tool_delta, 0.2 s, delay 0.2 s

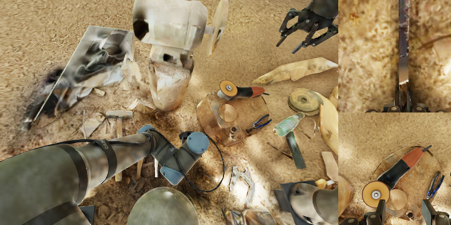R 424 319 405, 0 100 0, 82 0 -57, 52. L 131 775 85, 4 100 -4, 100 -4 8, 11. Camera 796, 4 91 42, 100 -5 0

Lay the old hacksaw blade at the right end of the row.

R500500500500500500499 L501499500500500500540
